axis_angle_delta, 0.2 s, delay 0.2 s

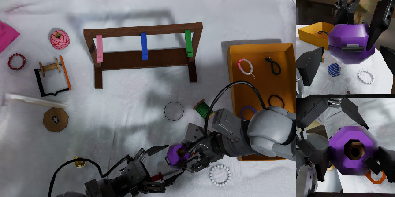R 343 -27 181, -7 59 -80, 94 -24 -25, 64. L 333 -16 173, 51 -86 -10, -85 -52 12, 83. Camera 146 40 1229, 32 2 -95, 7 -100 0

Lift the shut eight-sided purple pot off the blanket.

right position: 0.0 0.0 0.0; gripper: 2.3
left position: 0.6 -1.0 -0.3; rotation: 0.51 0.83 0.23 0.3; gripper: 8.2
